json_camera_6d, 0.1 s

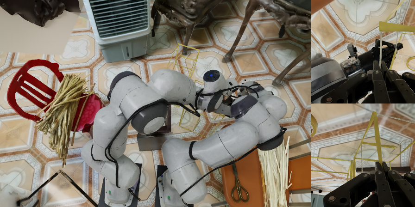R 439 57 1303, -65 27 71, -17 86 -49, 4. L 405 14 1059, 51 39 77, -78 -18 60, 6. Camera 1311, 1 -50 -87
{"right": {"position": [0.439, 0.057, 1.303], "rotation": [0.741, 0.439, 0.508, -0.174, 0.857, -0.485], "gripper": 0.004}, "left": {"position": [0.405, 0.014, 1.059], "rotation": [-0.372, 0.905, -0.208, -0.778, -0.181, 0.602], "gripper": 0.006}}

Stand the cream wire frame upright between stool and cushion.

{"right": {"position": [0.437, 0.066, 1.315], "rotation": [0.722, 0.464, 0.513, -0.174, 0.840, -0.514], "gripper": 0.000}, "left": {"position": [0.410, 0.017, 1.072], "rotation": [-0.370, 0.897, -0.242, -0.792, -0.169, 0.586], "gripper": 0.000}}
